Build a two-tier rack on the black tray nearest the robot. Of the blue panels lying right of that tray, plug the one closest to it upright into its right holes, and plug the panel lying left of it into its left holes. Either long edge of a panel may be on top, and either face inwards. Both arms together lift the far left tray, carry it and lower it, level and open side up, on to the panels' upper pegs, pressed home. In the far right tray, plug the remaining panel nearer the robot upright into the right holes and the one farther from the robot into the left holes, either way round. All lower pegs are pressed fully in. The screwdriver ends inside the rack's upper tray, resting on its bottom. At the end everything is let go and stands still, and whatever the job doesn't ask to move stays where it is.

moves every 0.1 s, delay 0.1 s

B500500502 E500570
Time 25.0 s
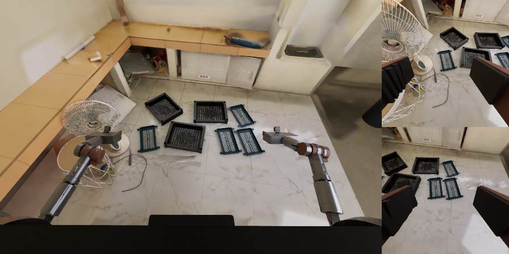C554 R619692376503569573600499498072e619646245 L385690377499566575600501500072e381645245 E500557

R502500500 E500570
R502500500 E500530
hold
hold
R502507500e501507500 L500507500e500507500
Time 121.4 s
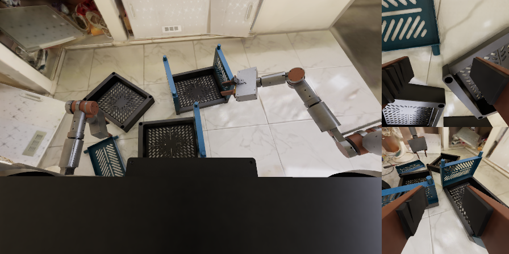C568 R538652362415551516519500598044e635625282 L380704330499600503461497592072e392639251 E500568

L503500491497492499500e503500500
L502500495499495499500e502500499
L500500498e501500500
hold
hold
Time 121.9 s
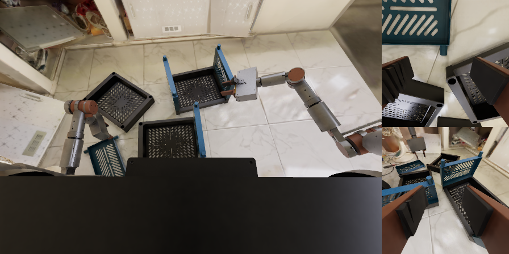C568 R538652362415551516519500598044e635625282 L381704327500600501453499588072e393639251 E500568

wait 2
L501508500499500500494
L502515500499501500494
L504528499500501500482
L505538498500501500484e488501496
L503535497499501500488e485501498
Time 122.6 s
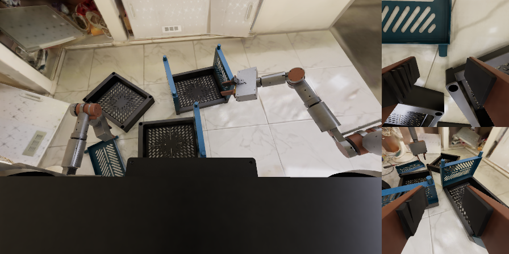C568 R538652362415551516519500598044e635625282 L383715328501600501454500589053e392639251 E500568

L500529497499501500492
L500522498
L499517498
L497515499
L497515498e490500501
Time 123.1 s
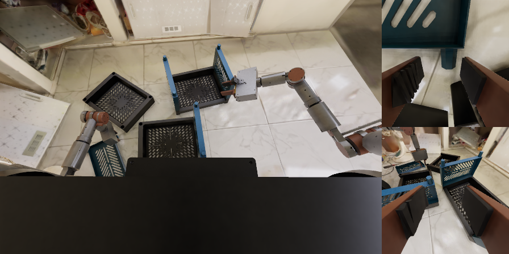C568 R538652362415551516519500598044e635625282 L383726326501600500455501589046e389639250 E500568

L497510498e489500500
L496506499
L497504499
L498502499
hold
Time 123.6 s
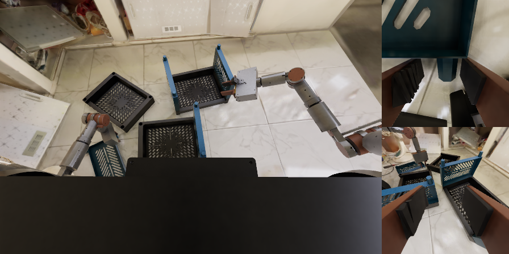C568 R538652362415551516519500598044e635625282 L382729326501600500454501589046e386639251 E500568

hold
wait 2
L500500500500500500460
L501501500500500500460
L500501500500500500474
L500500500500500500481
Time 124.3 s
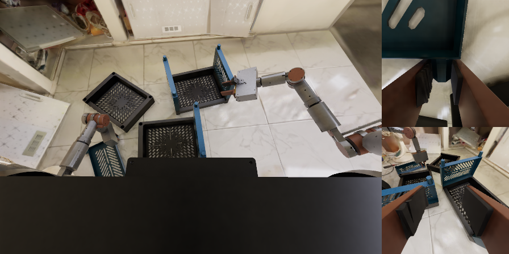C568 R538652362415551516519500598044e635625282 L382729326501600500454501589020e386639251 E500568

L500500500500500501481
L500500500500500500481
hold
hold
hold
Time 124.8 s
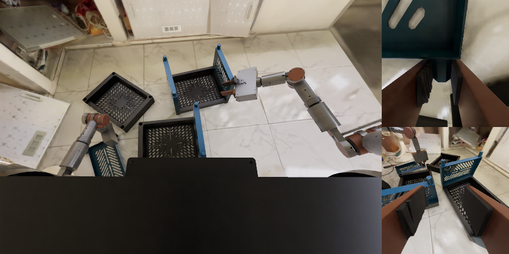C568 R538652362415551516519500598044e635625282 L382729326501600500455501589020e386639251 E500568

hold
L500490500
L500480500
L501462501
L501448502
L509445506502501492490
L515446509503502485490
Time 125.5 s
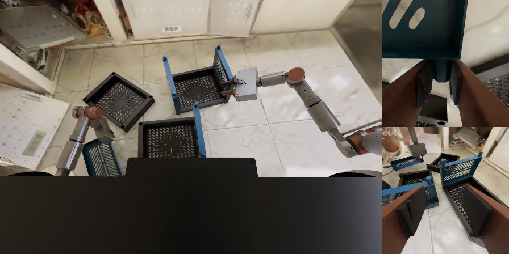C568 R538652362415551516519500598044e635625282 L384709326506600499455503589020e386639251 E500568

L519446513504503482490
L522447515505503480490
L527450518505503479490
L530454520504503478490
L535458522504504477490
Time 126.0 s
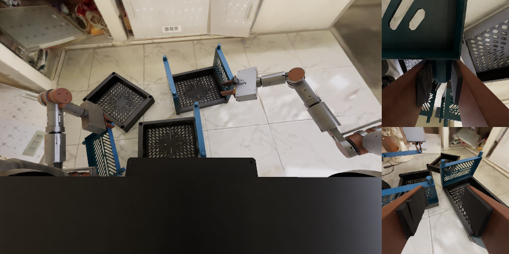C568 R538652362415551516519500598044e635625282 L397682333543590504464513592020e386638259 E500568

L539461524505504477490
L541465525505503476490
L543467525504503476490
L545476525504504474490
L545484526505505472490
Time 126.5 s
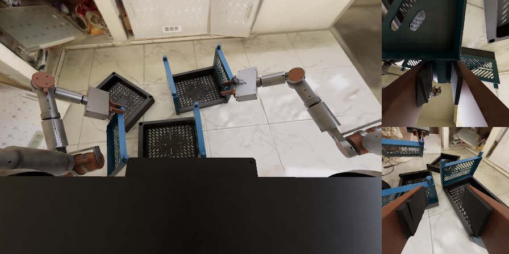C568 R538652362415551516519500598044e635625282 L420664346578562505479519596020e390635272 E500568

L543494524504504472490
L541502523504504473490
L524507513502502484490
L508508505500500495490
L501506501
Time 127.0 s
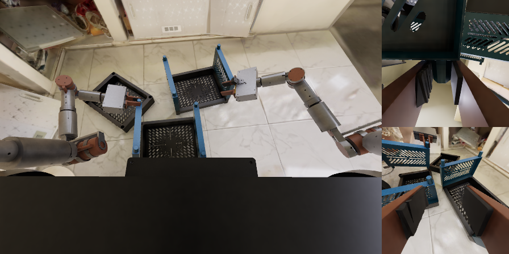C568 R538652362415551516519500598044e635625282 L436666354595531503491519598020e393632280 E500568

L500504500
L500502500
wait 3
L499501500
L499502500500502500490
L499503500
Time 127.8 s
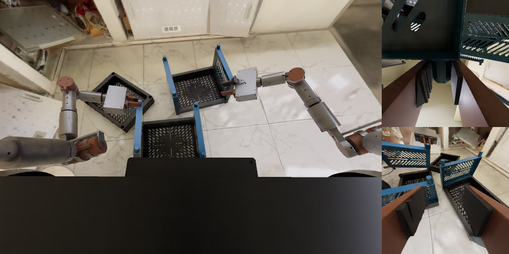C568 R538652362415551516519500598044e635625282 L435667354595530502492519598020e392632281 E500568

L499503500500501501490
L499503499
L499503500499501501490
L499503500
L499502500
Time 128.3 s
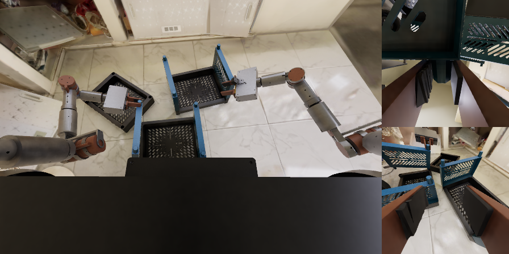C568 R538652362415551516519500598044e635625282 L435668354595532500493520598020e391632282 E500568

L500503499
L500503500
L500503500
L500503500
L500503500
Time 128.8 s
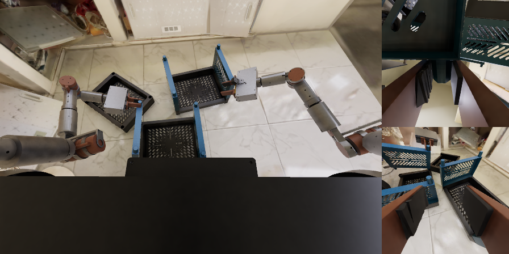C568 R538652362415551516519500598044e635625282 L435669354595531500493520598020e391631282 E500568

L500503500
L500500500
L500500500
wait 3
L501501501
L501500503500502500490
L502501502502503500490
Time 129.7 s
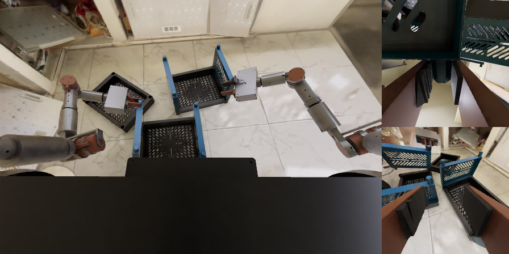C568 R538652362415551516519500598044e635625282 L435669355595531499494521598020e391631283 E500568

L503502501504503500490
L504501496505501500490
L503500493506501501490
L502501490505501501490
L502501490505500500490
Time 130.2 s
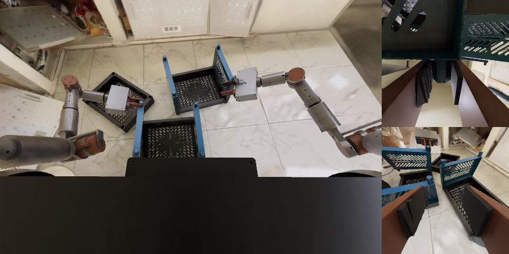C568 R538652362415551516519500598044e635625282 L437669353595532499497511599020e391632281 E500568

L502502492504500500490
L502501493503500500490
L501500495
L500500497502500500490
hold
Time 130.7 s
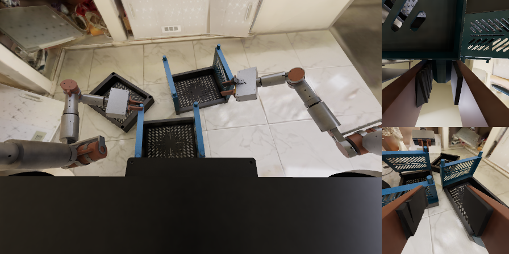C568 R538652362415551516519500598044e635625282 L437670349594533501497505600020e393633277 E500568

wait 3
L501501501
L502501501501501501490
L501500499503501500490
L499500497504500499490
L499500498503498497490
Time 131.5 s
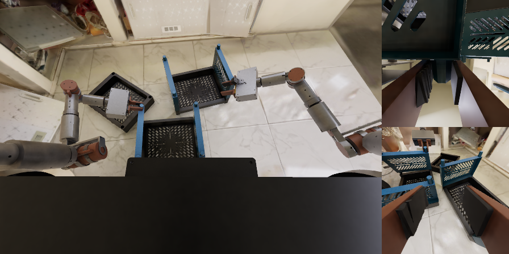C568 R538652362415551516519500598044e635625282 L437670349595533501498502600020e392634276 E500568

L499500499502497496490
L491500498502498493490
L482500497501499490490
L476501497501499488490
L474501498501500488490
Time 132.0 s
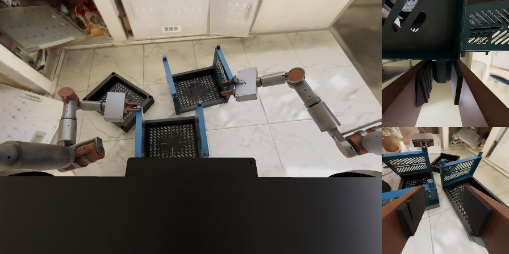C568 R538652362415551516519500598044e635625282 L431670347598517505495500600020e388633276 E500568

L477500499501500490490
L481500499501500491490
L487500499500500494490
L491500500500500497490
L497500500
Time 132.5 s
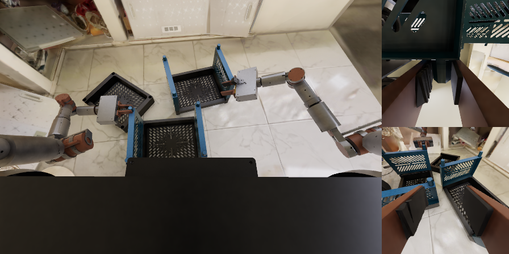C568 R538652362415551516519500598044e635625282 L423670346600503505495499600020e379631282 E500568

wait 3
L500501499
L500502498
L500502498
L500503498
L500503499
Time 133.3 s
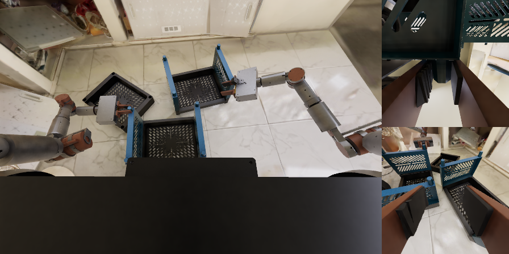C568 R538652362415551516519500598044e635625282 L423671346600503505495499600020e379630282 E500568

L500502498
L500502498
L500503498
L500503498
L500502498
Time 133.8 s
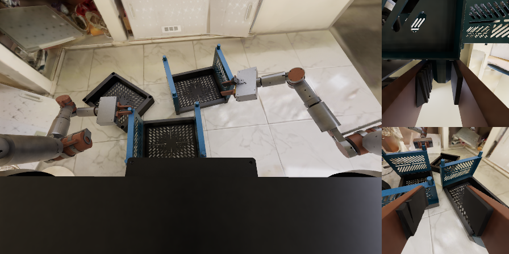C568 R538652362415551516519500598044e635625282 L423672346600503505495499600020e378630282 E500568

L500502499
L500503500
L500503500
L500503499
L500502499
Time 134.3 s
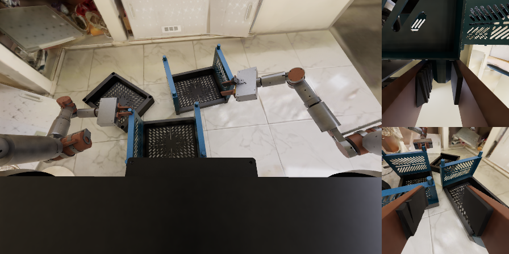C568 R538652362415551516519500598044e635625282 L423673345600503505495499600020e378630283 E500568

L500502500
L500503500
L500503500
L500504499
L500500500
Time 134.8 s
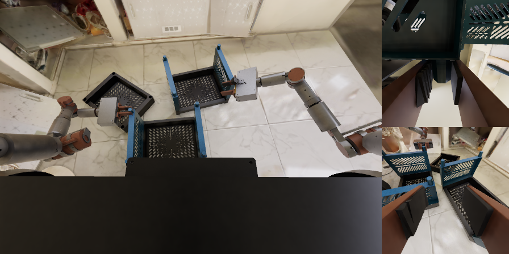C568 R537656364415551514516500599044e637628287 L423676345600501508492499600020e379633282 E500568

L500500500
L500502499
hold
hold
L500501500500500500521
L500500499500500500521
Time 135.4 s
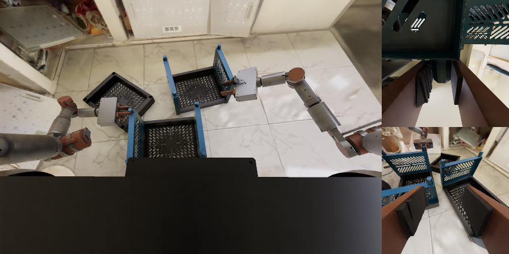C568 R537656364415551514517500599044e637628287 L423676345600502508492499600027e379633282 E500568

L500500499500500500517
hold
hold
hold
hold
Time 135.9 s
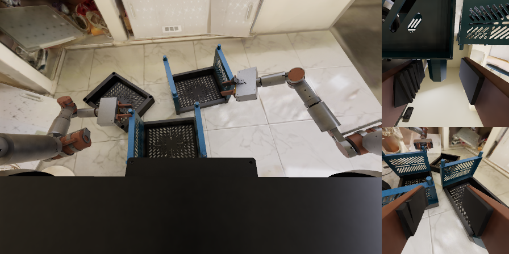C568 R538656364415551514517500599044e637628287 L423676345600502508492500600044e378633282 E500568

hold
L494501500
L488501499
L477497498
L469495498
L475475499
L484455500
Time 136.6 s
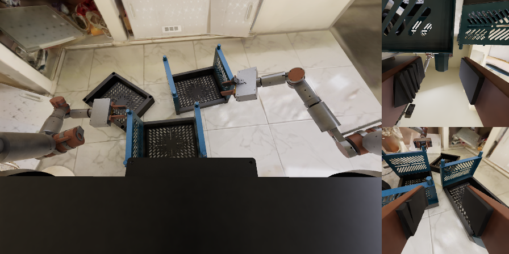C568 R537656364415551514517500599044e637628287 L411672344600503507493500600044e374632282 E500568

L492457499
L495464499
L498475499
L499485500
L500494500
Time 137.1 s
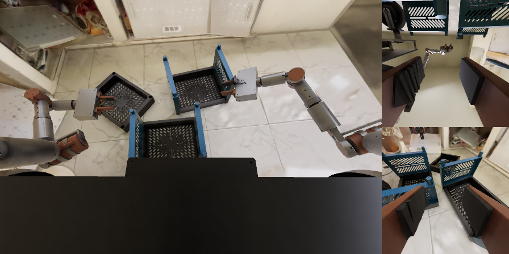C568 R538656364415551514517500599044e637628286 L409655344600503507493500600044e377635277 E500568

hold
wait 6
B499503494
B498505488
B497508484
B496509481
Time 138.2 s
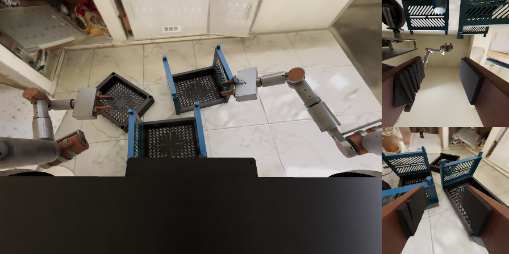C568 R538652361416551517520500598044e635625281 L409651345600503504496499600044e376631279 E500568

B496509479
B496509479
B496509478
B496509478
B495509478
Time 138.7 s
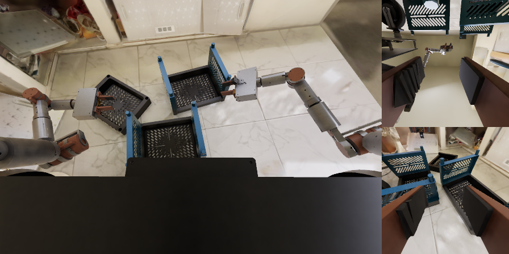C568 R539656362415551516519500598044e637629282 L410655344600503505495499600044e377635278 E500568

B495509478
B495509478
B495509479
B496509479
B496509479
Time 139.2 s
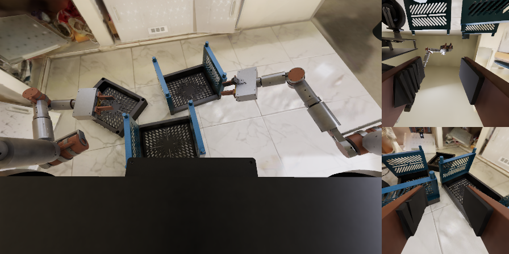C569 R538656359415551515517500598044e637629281 L409655340600503507493499600044e378635273 E500568

B496508479
B496509478
B496509478
B495509478
B495509478
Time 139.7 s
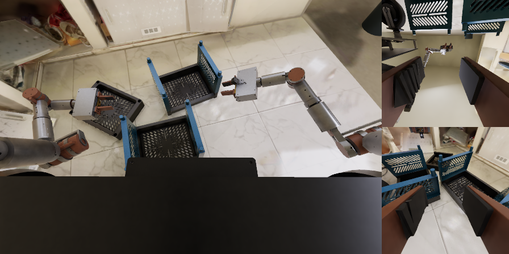C569 R538656359415551515517500598044e637629281 L409655340600503507493499600044e378635273 E500568

B496509479
B496509479
B497506484
B498504490
B499502494
